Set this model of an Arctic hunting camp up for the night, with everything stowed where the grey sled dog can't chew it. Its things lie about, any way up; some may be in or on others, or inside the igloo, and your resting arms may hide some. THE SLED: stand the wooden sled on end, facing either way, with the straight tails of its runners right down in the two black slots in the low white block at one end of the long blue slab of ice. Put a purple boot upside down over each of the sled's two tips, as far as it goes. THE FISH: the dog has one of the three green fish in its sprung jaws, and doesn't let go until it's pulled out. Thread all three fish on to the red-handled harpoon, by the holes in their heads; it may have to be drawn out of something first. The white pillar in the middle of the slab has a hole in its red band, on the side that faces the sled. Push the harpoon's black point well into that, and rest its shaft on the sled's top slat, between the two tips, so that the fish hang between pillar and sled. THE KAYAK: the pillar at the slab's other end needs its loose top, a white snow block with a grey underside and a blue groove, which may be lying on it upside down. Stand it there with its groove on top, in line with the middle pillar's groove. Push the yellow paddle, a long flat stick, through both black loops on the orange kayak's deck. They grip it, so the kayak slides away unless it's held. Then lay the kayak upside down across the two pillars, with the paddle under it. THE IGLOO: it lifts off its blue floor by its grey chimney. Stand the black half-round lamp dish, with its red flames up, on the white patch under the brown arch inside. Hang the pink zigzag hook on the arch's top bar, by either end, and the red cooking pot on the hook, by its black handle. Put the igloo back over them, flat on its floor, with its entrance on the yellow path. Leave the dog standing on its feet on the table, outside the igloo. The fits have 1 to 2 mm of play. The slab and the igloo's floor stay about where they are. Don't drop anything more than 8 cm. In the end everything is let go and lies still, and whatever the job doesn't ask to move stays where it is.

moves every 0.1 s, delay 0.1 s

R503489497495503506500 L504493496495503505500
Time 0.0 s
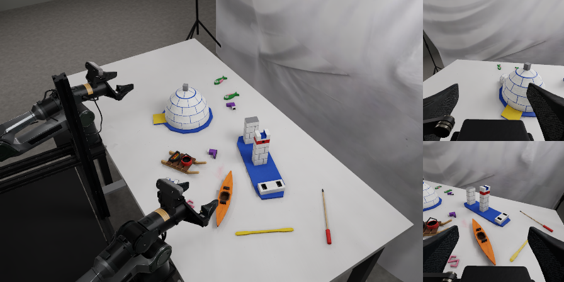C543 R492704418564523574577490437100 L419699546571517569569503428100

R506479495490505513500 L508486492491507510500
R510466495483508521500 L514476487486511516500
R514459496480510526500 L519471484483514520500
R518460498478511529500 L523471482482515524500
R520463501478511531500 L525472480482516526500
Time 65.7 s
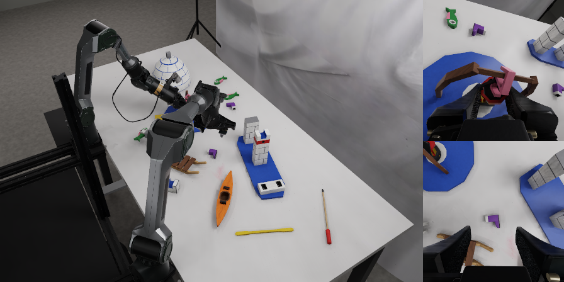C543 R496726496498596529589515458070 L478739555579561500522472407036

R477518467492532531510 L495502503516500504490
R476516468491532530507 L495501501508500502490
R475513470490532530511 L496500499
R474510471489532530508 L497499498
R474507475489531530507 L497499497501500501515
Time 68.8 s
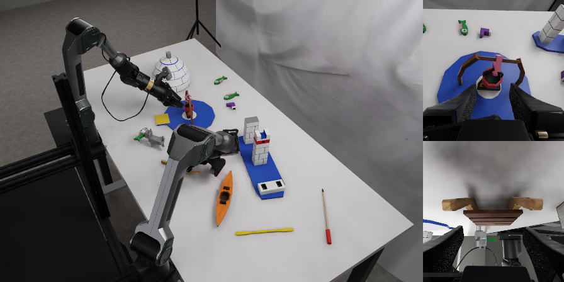C543 R471744490432563538451500413086 L468733554578563506522483404049

R492513506
R496507505
R497504503
R499502502
R499502502
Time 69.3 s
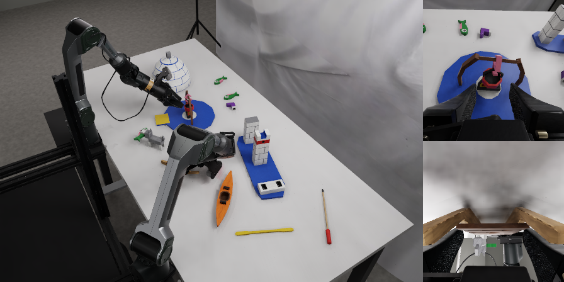C543 R470746491432563538451500413086 L468733554578563506522483404049

R499502502
R499502502
R499501502
hold
hold
hold
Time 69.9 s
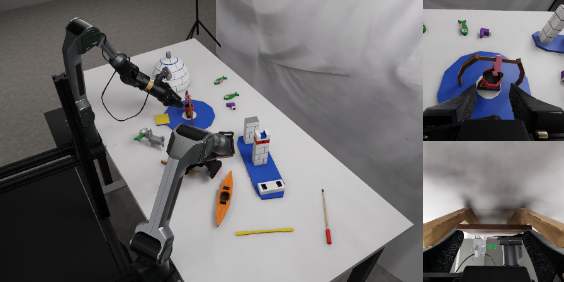C543 R470747491433563538451502413086 L468733554578563506522483404049

hold
R500500500500501500470
R500500500500501500470
R500500500500500500482
R500499500500500500490
R500499500500500500490
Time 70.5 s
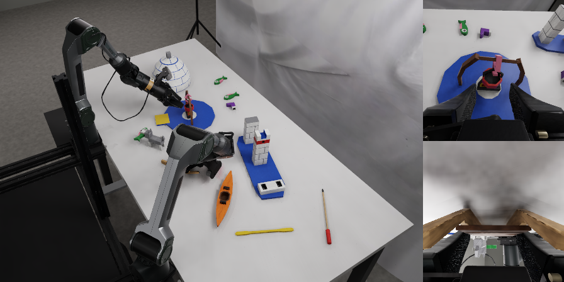C543 R470747491433563539451502413067 L468733554578563506522483404049

R500499500500500500490
R500485499501499499490
R499470499502498498490
R498452498509493493490
R497440496516488488490
R497437493523483482490
R498439491527480478490
R508450490528478475490
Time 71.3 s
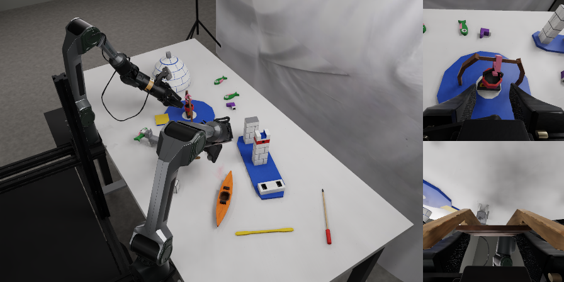C543 R469725491439565545466530411067 L468733554578563506522483404049

R518461490528478474490
R530474491526478473490
R541482491525479472490
R550489491524478471490
R555491492525477469490
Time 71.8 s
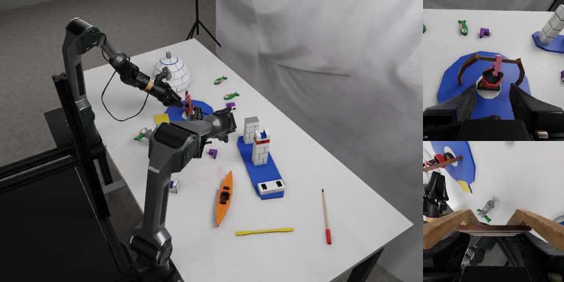C543 R480715488447567552509565424067 L468733554578563506522483404049

R561495490524476468490
R563500487522476467490
R565504483519476467490
R565507480518476466490
R565508477516476466490
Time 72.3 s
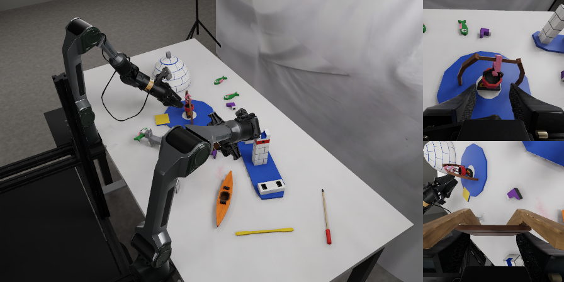C543 R505716482460570559558569457067 L468733554578563506522483404049

R565508474515475465490
R564508470513475465490
R563508467511475465490
R561509463509474465490
R560509460508474464490
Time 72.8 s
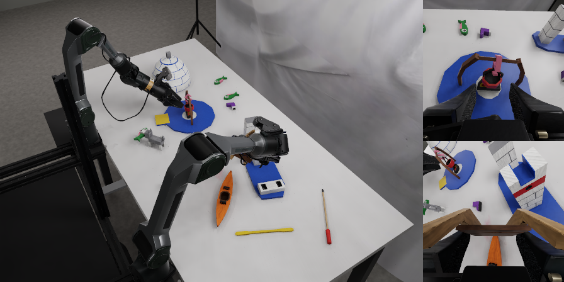C543 R531721471474574562593538494067 L468733554578563506522483404049

R553510460506476468490
R546510463504479471490
R531515474502485480490
R519519484501491487490
R511514493501496493490
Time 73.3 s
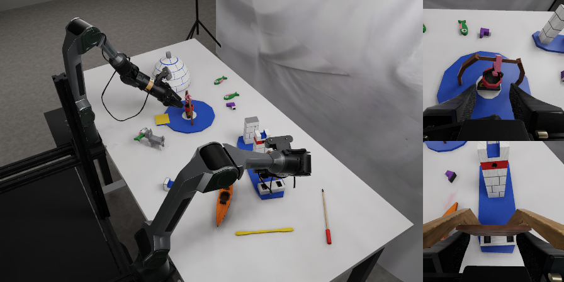C543 R547727458483577562598504521067 L468733554578563506522483404049

R507507496500498497490
R505502497
R504499498
R504498498
R504497498
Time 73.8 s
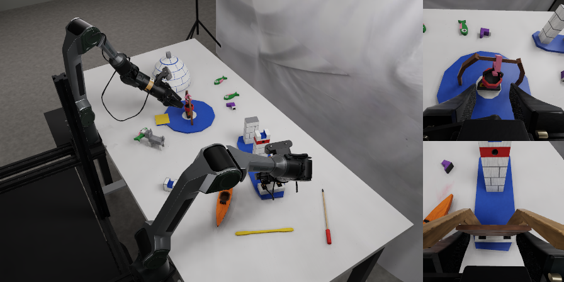C543 R547730457484578561597503523067 L468733554578563506522483404049

R504497499
R503498499
hold
hold
hold
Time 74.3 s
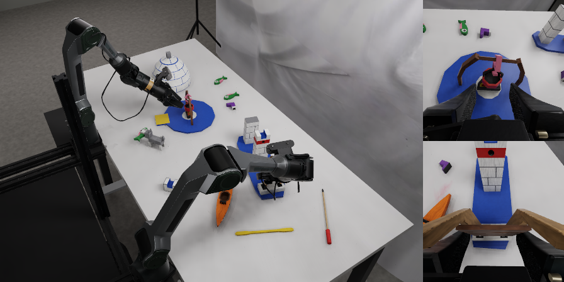C543 R549729457485577561597502523067 L468733554578563506522483404049

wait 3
R498501498
R497501496500500501490
R497501497
R497501498
R497503499
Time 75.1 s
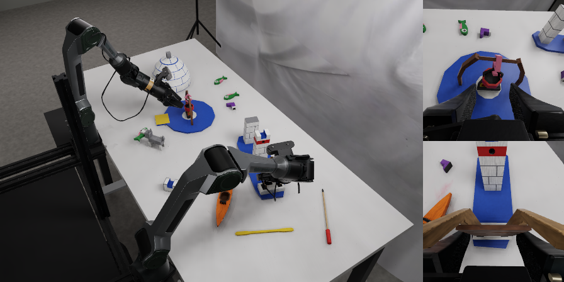C543 R549729456484577561597502523067 L468733554578563506522483404049

R497504499
R497506499
R498507499
R498508499
R499509500
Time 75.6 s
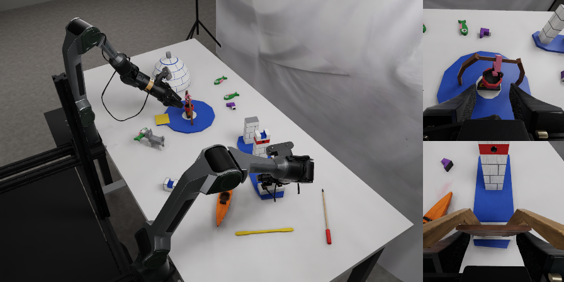C543 R548730456483577561597502524067 L468733554578563506522483404049

R499510501
R501512502
R500510501
R500507501
R499504501
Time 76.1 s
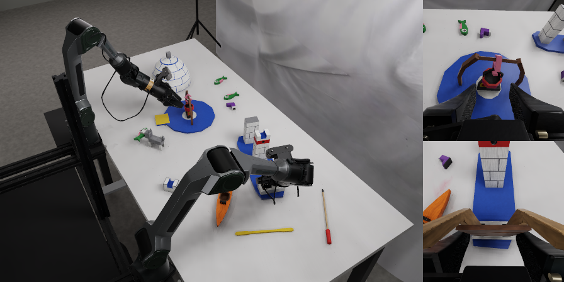C543 R548733456483577561597502524067 L468733554578563506522483404049

R499503501
R499503501
R499503501
R500502501
hold
hold
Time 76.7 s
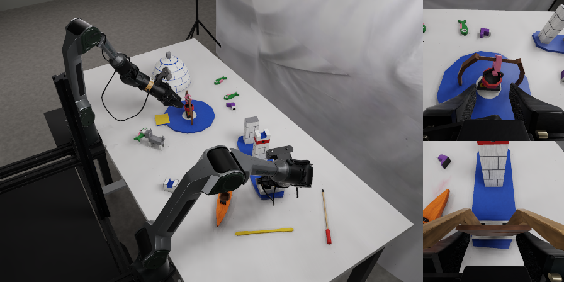C543 R548734456484577561597503523067 L468733554578563506522483404049

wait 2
R500503499502499500490 L501499485505503506495
R500505499505499500490 L501499470509506511495
R500505498508499501490 L503495455517508517489
R500504496509499502490 L504491450524508519491
R499501498507499501490 L519495450521509519500
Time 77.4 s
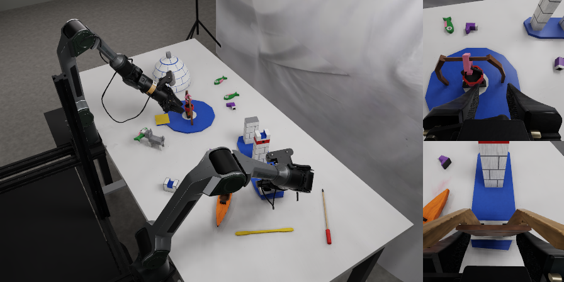C543 R548735456483573566597501523067 L470732541568572509513500401037

R499501499504499501490 L532500452516510518500
L539503459508508513500
L530506469502507510500
L530513465497509510500
R499501501500499500514 L531516454493512510500
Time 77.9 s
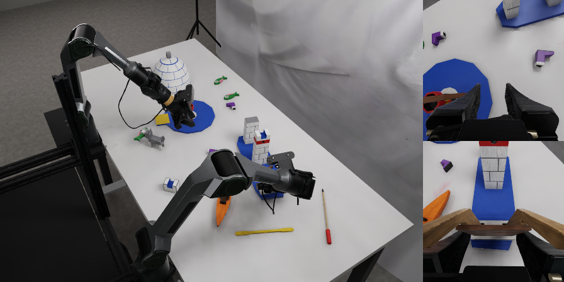C543 R548735455483571569597501523067 L483734525556582511499514401036

R499501501500499500514 L534516441491515509500
R499500500500499500510 L527512442491514506500
L521509448491512504500
R501490494 L511504467494508503500
R502482488 L505501482497504502500
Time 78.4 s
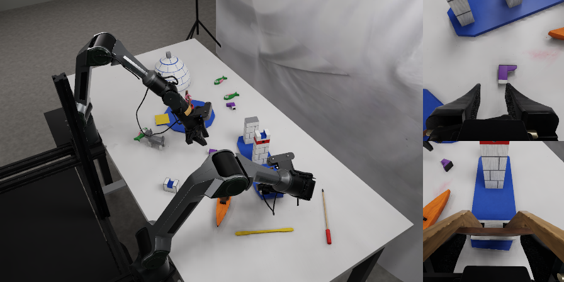C543 R548736455482570569597502524079 L494740505549587493482502402036

R503475483 L502498492
R505469479 L501497494
R505476484 L501497495
R503485490 L501497495
R501492495 L501498496
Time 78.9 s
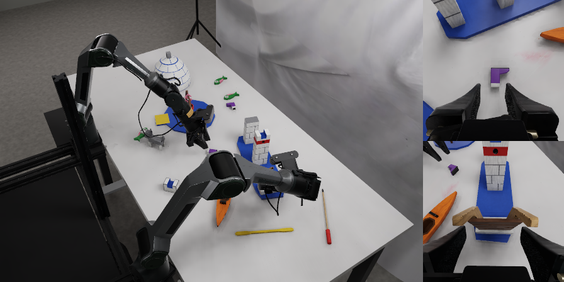C543 R549729450481569569597502525079 L494740504548587492481501402036

R501494497 L501499498
R501494497
R501495497
R501496498
R501498499
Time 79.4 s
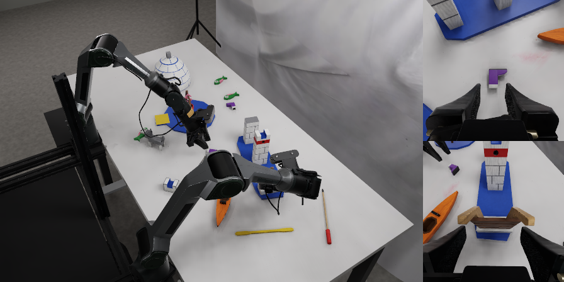C543 R549727450481570569597501525079 L494740503548587491481501402036

hold
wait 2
L504509500
L508518499
L510522499
L512521500
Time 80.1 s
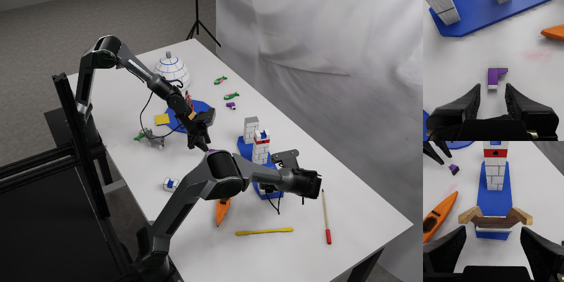C543 R549727450482570569597501525079 L495746503546588491480500402036

L512514500500500497500
L510509500500500497500
L507503501501500497500
L506500502501499497500
L505498502
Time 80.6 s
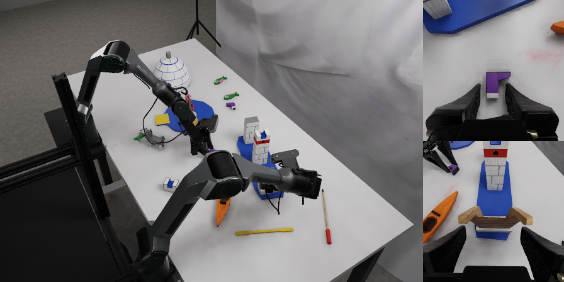C543 R549727450482570569597501525079 L497750502546588491480500402036

L504498501
L503498501
L503498501
L502499501
hold
